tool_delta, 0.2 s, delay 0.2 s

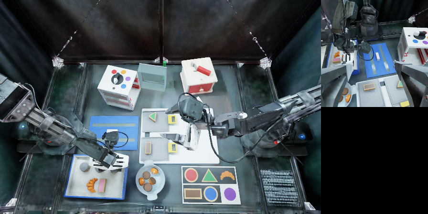R 11 550 201, -86 48 18, 20 0 98, 61. L -209 839 105, 0 100 0, -100 0 3, 36. Camera 878, -1 91 42, 100 1 0

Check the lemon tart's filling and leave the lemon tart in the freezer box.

R500500500500500500501 L500500485500500501489
